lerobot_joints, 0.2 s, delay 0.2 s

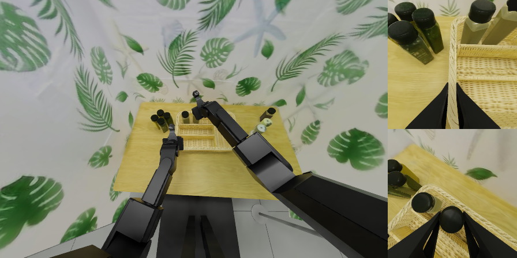R joints -26 4 36 -74 -18 2 52, 630 10 132, 54 37 -75, 57 -82 1, 44. L joints -9 -2 -19 96 0 19 -42, 482 132 71, 71 1 -70, 1 -100 0, 14. Torso joints 19. Base. Camera 217 26 642, 50 0 -87, 0 -100 0
{"right_j1.pos": -26.3, "right_j2.pos": 4.1, "right_j3.pos": 35.7, "right_j4.pos": -73.8, "right_j5.pos": -17.9, "right_j6.pos": 1.9, "right_j7.pos": 52.3, "right_grip.pos": 44, "left_j1.pos": -8.5, "left_j2.pos": -2.0, "left_j3.pos": -18.6, "left_j4.pos": 95.8, "left_j5.pos": 0.0, "left_j6.pos": 19.4, "left_j7.pos": -41.8, "left_grip.pos": 14, "t1.pos": 19.0, "forward.pos": 0.0, "left.pos": 0.0, "turn_left.pos": 0.0}

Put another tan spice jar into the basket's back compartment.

{"right_j1.pos": -25.5, "right_j2.pos": 4.0, "right_j3.pos": 35.9, "right_j4.pos": -73.6, "right_j5.pos": -17.9, "right_j6.pos": 1.9, "right_j7.pos": 52.3, "right_grip.pos": 33, "left_j1.pos": -8.5, "left_j2.pos": -2.0, "left_j3.pos": -18.6, "left_j4.pos": 95.8, "left_j5.pos": 0.0, "left_j6.pos": 19.4, "left_j7.pos": -41.8, "left_grip.pos": 7, "t1.pos": 19.0, "forward.pos": -0.1, "left.pos": 0.0, "turn_left.pos": 0.0}
